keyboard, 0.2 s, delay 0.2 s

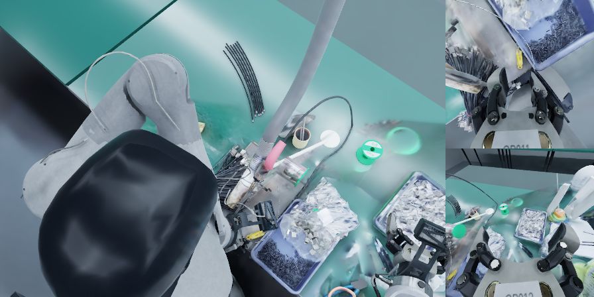R 424 832 204, 45 29 85, 88 1 -47, 126. L 61 1022 231, 46 87 18, 23 7 -97, 44. Camera 1094, 0 91 42, 100 0 0

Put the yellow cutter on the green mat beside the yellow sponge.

L> f5 q1 l1
